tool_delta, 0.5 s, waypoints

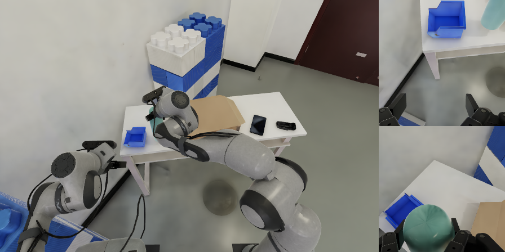R -193 712 660, -44 75 50, 76 1 66, 66. L -360 773 399, 0 89 46, 100 0 1, 88. Camera 1706, -1 78 63, 100 1 0

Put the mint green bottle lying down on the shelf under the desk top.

R529498436500500498460 L500500500500500500501
